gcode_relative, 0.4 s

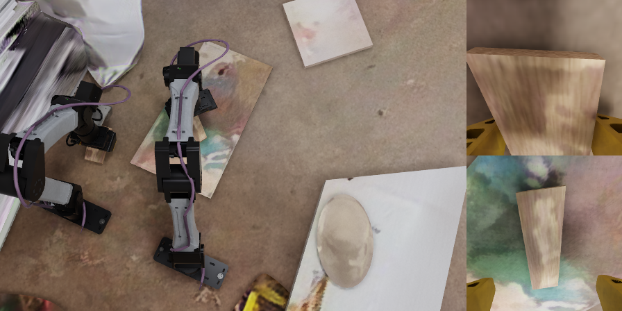R 369 -15 83, 1 1 -100, 75 -66 0, 76. L 197 215 13, -1 -2 -100, 18 -98 2, 59. Camera -55 -325 1353, 27 12 -96, 41 -91 0

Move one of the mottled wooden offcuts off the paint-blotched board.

T1 G91 G1 X-0.3 Y1.2 Z-19.5 A0.0 B-0.2 C0.2 S70.2
T2 G91 G1 X0.7 Y-0.1 Z0.0 A0.0 B-0.1 C-0.2 S94.4
